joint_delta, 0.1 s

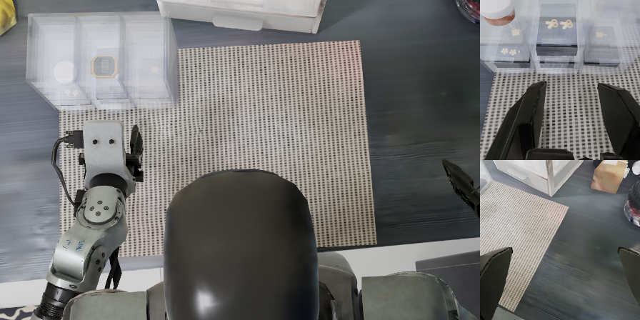R joints 10 -38 -69 -49 16 75 85, 174 -273 242, 74 35 -58, 40 -91 -4, 82. L joints 5 33 -6 -35 -40 40 24, 259 170 69, 81 -5 -58, -6 -100 -1, 41. Camera 30 13 1043, 18 -1 -98, -6 -100 0

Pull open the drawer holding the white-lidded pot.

L520527545500474494462501
